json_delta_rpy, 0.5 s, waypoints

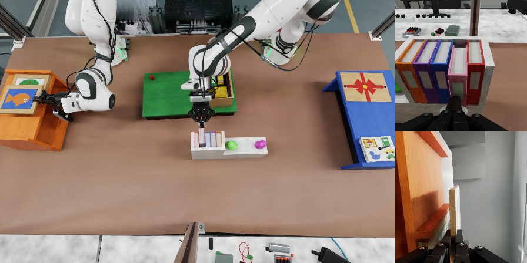R 432 -707 254, -4 -100 -3, -3 -3 100, 9. L 538 38 169, 84 4 -54, 4 -100 0, 0. Camera 853 32 1049, -32 -1 -95, 0 100 -1

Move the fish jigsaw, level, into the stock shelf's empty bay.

{"right": {"position": {"x": 73.6, "y": -3.1, "z": -2.5}, "rotation": {"roll": -1.0, "pitch": 1.6, "yaw": 0.0}, "grip": 0.00}, "left": {"position": {"x": 22.2, "y": -2.7, "z": -0.8}, "rotation": {"roll": 0.1, "pitch": -0.1, "yaw": -0.9}}}
